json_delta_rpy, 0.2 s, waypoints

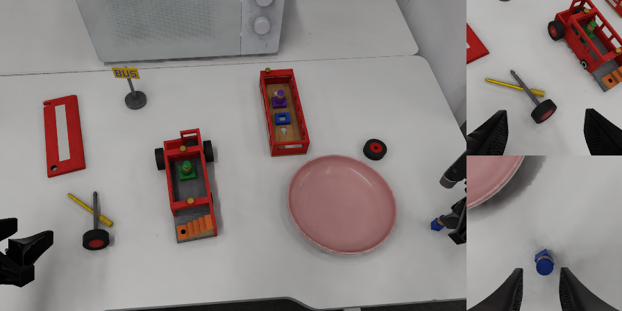R 241 -462 70, 20 13 -97, 59 -81 1, 28. L 216 224 178, 63 -40 -67, -42 -90 15, 59. Camera 0 -54 693, 53 -4 -85, -7 -100 0

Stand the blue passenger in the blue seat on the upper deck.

{"right": {"position": {"x": 1.5, "y": -1.5, "z": -9.1}, "rotation": {"roll": 1.4, "pitch": -2.1, "yaw": -2.2}}, "left": {"position": {"x": 0.2, "y": -0.1, "z": 0.2}, "rotation": {"roll": -0.1, "pitch": 0.0, "yaw": 0.0}, "grip": 0.60}}
